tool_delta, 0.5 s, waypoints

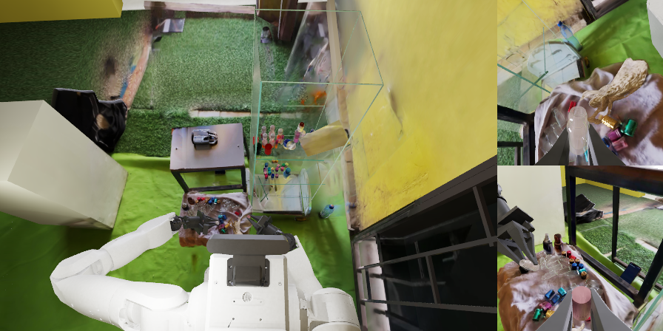R -8 1291 314, -79 21 58, 59 -1 81, 14. L -178 1378 315, 85 51 13, -17 50 -85, 14. Camera 1524, -1 91 41, 100 1 0

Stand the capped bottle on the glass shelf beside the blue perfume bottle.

R500500500500500500486 L524485536537512442486
